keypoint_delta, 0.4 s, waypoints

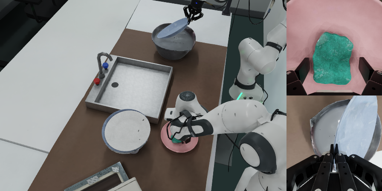R 283 907 1327, -23 97 -4, -89 -20 40, 4. L 192 1175 674, 1 100 0, -49 1 87, 82. Camera 1192, 0 77 63, 100 0 0

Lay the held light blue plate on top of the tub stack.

R495507500508501502515505499 L500485500503500496498501504
